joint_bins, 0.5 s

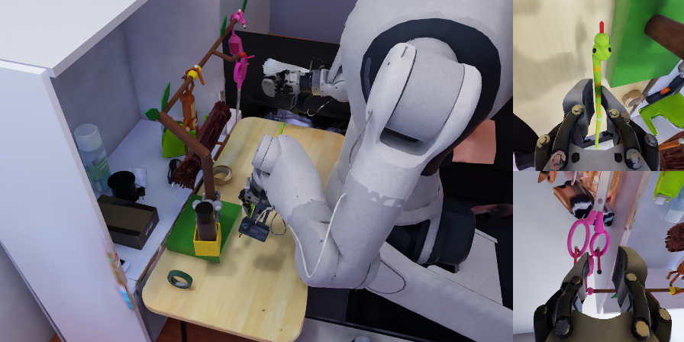R joints -29 -18 -46 -96 -175 -27 67, 399 -376 172, 99 10 -13, -12 98 -13, 31. L joints 79 -71 -30 -96 -88 25 66, 310 50 56, 31 -9 -95, 95 8 31, 7. Camera 53 802 957, 22 -69 -69, -95 -30 0

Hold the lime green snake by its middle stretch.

189 122 50 95 129 128 152 61 160 159 100 86 122 113 88 0
